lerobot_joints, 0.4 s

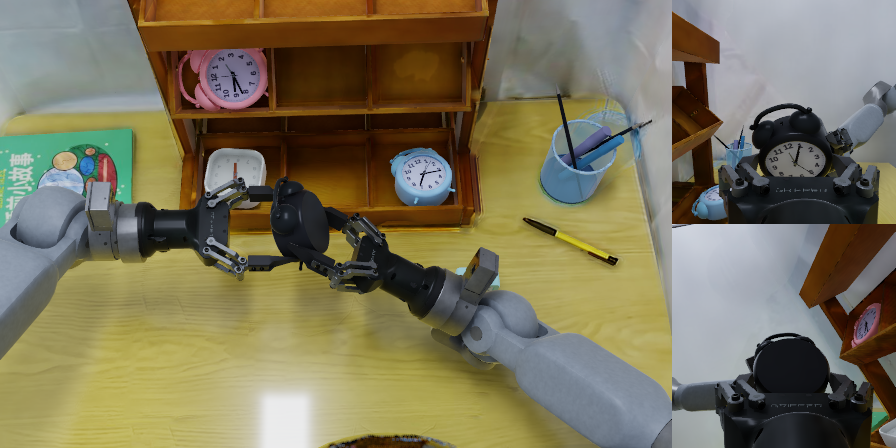R joints -38 56 -36 78 80 21 -45, 479 61 221, 36 87 33, 87 -18 -46, 86. L joints 23 -38 39 -70 -68 -23 68, 478 70 219, 2 -100 -1, -100 -2 0, 86. Camera -1 20 1167, 45 0 -89, -1 -100 0
{"right_j1.pos": -38.1, "right_j2.pos": 56.2, "right_j3.pos": -36.1, "right_j4.pos": 78.1, "right_j5.pos": 79.9, "right_j6.pos": 21.4, "right_j7.pos": -45.3, "right_grip.pos": 84, "left_j1.pos": 23.3, "left_j2.pos": -38.2, "left_j3.pos": 38.9, "left_j4.pos": -70.2, "left_j5.pos": -67.7, "left_j6.pos": -22.5, "left_j7.pos": 68.1, "left_grip.pos": 84}

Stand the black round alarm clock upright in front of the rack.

{"right_j1.pos": -38.1, "right_j2.pos": 56.2, "right_j3.pos": -36.1, "right_j4.pos": 78.1, "right_j5.pos": 79.9, "right_j6.pos": 21.4, "right_j7.pos": -45.3, "right_grip.pos": 44, "left_j1.pos": 23.3, "left_j2.pos": -38.2, "left_j3.pos": 38.9, "left_j4.pos": -70.2, "left_j5.pos": -67.7, "left_j6.pos": -22.5, "left_j7.pos": 68.1, "left_grip.pos": 44}
